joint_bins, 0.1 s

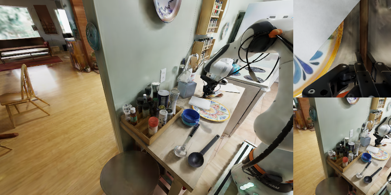R joints -41 36 -6 -103 25 132 52, 465 -425 14, 11 22 -97, 90 -44 0, 12. Camera 108 482 568, 66 -49 -57, -59 -81 0

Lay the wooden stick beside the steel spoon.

128 128 128 128 128 128 128 1
